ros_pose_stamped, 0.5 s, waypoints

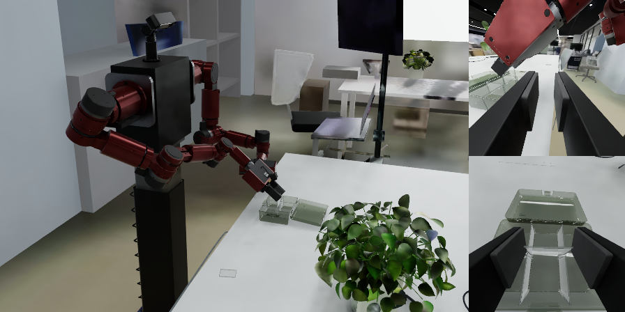R 514 -8 86, 77 -1 -63, 4 -100 6, 48. L 386 99 96, 18 -98 0, -98 -18 2, 16. Camera 946 -1676 866, -32 88 -34, 94 34 0
right_pose: {position: {x: 0.5142, y: -0.0076, z: 0.0857}, orientation: {x: 0.903, y: 0.029, z: 0.428, w: 0.019}}
right_gripper: {position: 0.0479}
left_pose: {position: {x: 0.3856, y: 0.0994, z: 0.0957}, orientation: {x: 0.548, y: -0.446, z: 0.540, w: 0.457}}
left_gripper: {position: 0.0161}

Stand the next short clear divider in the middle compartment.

right_pose: {position: {x: 0.5131, y: -0.0074, z: 0.0811}, orientation: {x: 0.903, y: 0.028, z: 0.427, w: 0.019}}
right_gripper: {position: 0.0461}
left_pose: {position: {x: 0.3855, y: 0.0994, z: 0.0957}, orientation: {x: 0.548, y: -0.445, z: 0.540, w: 0.458}}
left_gripper: {position: 0.0157}
